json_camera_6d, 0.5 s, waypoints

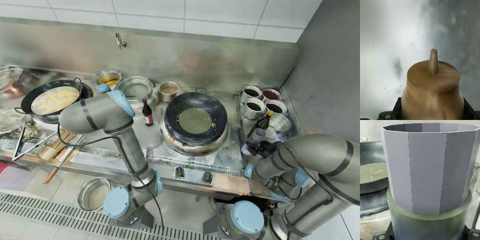R 444 130 918, -36 -46 81, 93 -27 26, 67. L -461 7 1151, 5 66 75, 41 -70 59, 66. Camera 1011, 2 -63 -77
{"right": {"position": [0.444, 0.130, 0.918], "rotation": [-0.103, -0.844, -0.527, 0.927, -0.273, 0.257], "gripper": 0.067}, "left": {"position": [-0.461, 0.007, 1.151], "rotation": [-0.910, -0.277, 0.308, 0.411, -0.699, 0.585], "gripper": 0.066}}

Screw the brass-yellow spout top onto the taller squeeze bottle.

{"right": {"position": [0.344, 0.078, 0.895], "rotation": [-0.134, -0.834, -0.536, 0.891, -0.338, 0.304], "gripper": 0.026}, "left": {"position": [-0.329, -0.011, 1.066], "rotation": [-0.638, -0.690, 0.341, 0.761, -0.495, 0.420], "gripper": 0.027}}
